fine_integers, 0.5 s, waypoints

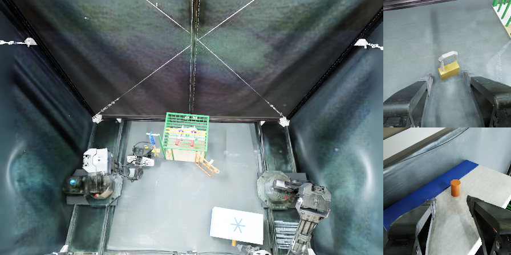R -275 -250 86, 30 65 -70, 10 71 70, 40. L 221 265 11, 86 -12 -49, -14 -99 -1, 44. Camera -216 10 1234, 44 -1 -90, 1 -100 2
-27548,-24974,8556,3025,26699,10736,3993,22097,26534,1053,26526,-1908,15489,4382

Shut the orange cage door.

-28119,-29252,18412,6342,29667,8435,4040,22094,26537,1055,26526,-1911,15489,4390
